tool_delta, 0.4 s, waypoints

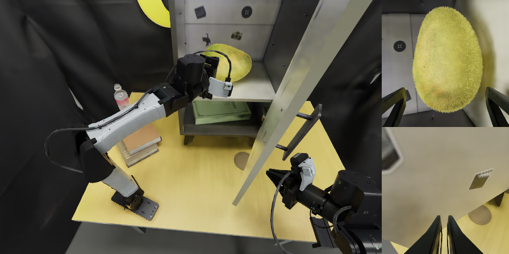R 239 494 228, -55 38 74, 82 10 56, 10. L 81 367 559, 51 18 84, -9 98 -16, 98. Camera 781, 0 77 64, 100 0 0

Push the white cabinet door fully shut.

R517491498504505487499 L499507475496501500501
